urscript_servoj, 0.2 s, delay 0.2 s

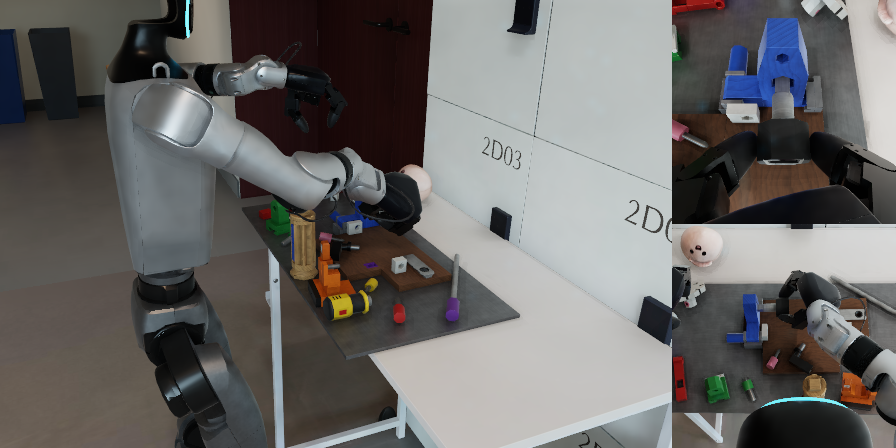R joints -58 -13 59 35 26 40 -20, 385 40 67, -1 70 -71, 100 3 1, 34, tips -16 64 128, -17 107 125, -50 44 58. L joints -29 73 -28 -29 25 41 -25, 321 213 199, 16 -5 -99, 95 -25 17, 37, tips 11 60 124, 12 105 131, 46 41 54. Camera -90 -920 514, 34 85 -40, 93 -37 1
servoj([-1.0149, -0.2328, 1.0211, 0.6098, 0.4489, 0.6935, -0.3506]) # right
rq_move(163) # right
set_thumb([-0.016, 0.064, 0.128]) # right
set_index([-0.017, 0.107, 0.125]) # right
set_middle([-0.050, 0.044, 0.058]) # right
servoj([-0.5114, 1.2813, -0.4850, -0.5118, 0.4346, 0.7137, -0.4328]) # left
rq_move(156) # left
set_thumb([0.011, 0.060, 0.124]) # left
set_index([0.012, 0.105, 0.131]) # left
set_middle([0.046, 0.041, 0.054]) # left

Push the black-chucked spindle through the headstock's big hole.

servoj([-1.0260, -0.2105, 1.0165, 0.5900, 0.4506, 0.7637, -0.3892]) # right
rq_move(255) # right
rq_move(142) # left
set_thumb([0.011, 0.061, 0.124]) # left
